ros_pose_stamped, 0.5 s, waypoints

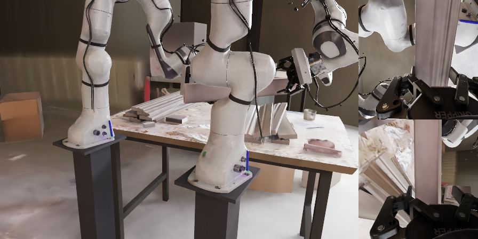R 385 -351 263, 23 85 -47, 28 40 87, 88. L 191 -190 235, -58 -80 -13, 7 11 -99, 75. Camera -807 -624 425, 82 51 -27, 53 -85 1
right_pose: {position: {x: 0.3851, y: -0.3506, z: 0.2627}, orientation: {x: 0.183, y: 0.837, z: 0.514, w: 0.028}}
right_gripper: {position: 0.0878}
left_pose: {position: {x: 0.1912, y: -0.1901, z: 0.2347}, orientation: {x: -0.231, y: -0.715, z: 0.627, w: 0.207}}
left_gripper: {position: 0.0746}

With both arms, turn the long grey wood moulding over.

right_pose: {position: {x: 0.3967, y: -0.3678, z: 0.2395}, orientation: {x: 0.115, y: 0.725, z: 0.673, w: 0.087}}
right_gripper: {position: 0.0884}
left_pose: {position: {x: 0.1912, y: -0.1901, z: 0.2347}, orientation: {x: -0.231, y: -0.715, z: 0.626, w: 0.207}}
left_gripper: {position: 0.0340}
